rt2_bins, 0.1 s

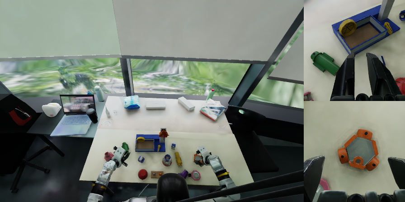R 317 -251 60, 41 20 -89, 53 -85 6, 80. L 290 235 159, 75 -44 -49, -50 -87 0, 13. Camera -73 66 1016, 70 4 -71, 6 -100 0

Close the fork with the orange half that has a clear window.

0 128 127 128 127 137 138 4 128 128 128 128 128 128 214
